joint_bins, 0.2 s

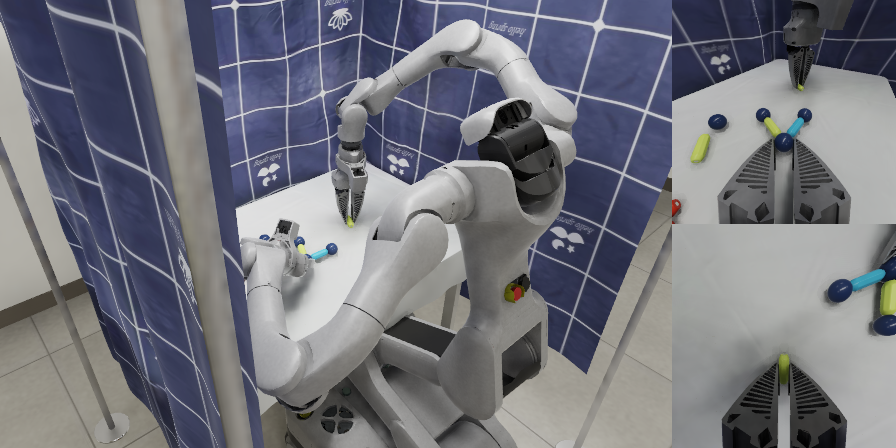R joints 50 -20 -143 -91 23 15 51, 501 -105 21, 1 0 -100, 43 90 0, 16. L joints 97 59 -15 -134 -38 40 -37, 420 127 26, 41 -67 -62, -85 -52 0, 31. Camera -465 763 889, 63 -53 -56, -65 -76 0

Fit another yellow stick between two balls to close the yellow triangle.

134 127 129 127 132 131 133 18 128 128 128 128 128 128 128 51
